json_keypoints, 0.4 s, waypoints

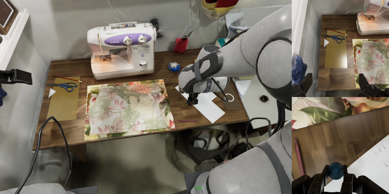R 423 -317 49, -4 1 -100, 98 -22 -4, 31. L 352 354 392, 48 -2 -88, -2 -100 1, 88. Camera -18 6 817, 54 -9 -84, -13 -99 3
{"right": {"points": [428.4, -318.1, 168.8, 398.5, -311.8, 50.0, 448.2, -322.9, 47.8]}, "left": {"points": [294.2, 356.2, 497.5, 350.7, 299.8, 392.7, 352.5, 408.1, 391.5]}}

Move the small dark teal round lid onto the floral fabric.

{"right": {"points": [357.6, -223.6, 173.2, 347.6, -221.0, 53.2, 367.1, -226.5, 53.2]}}
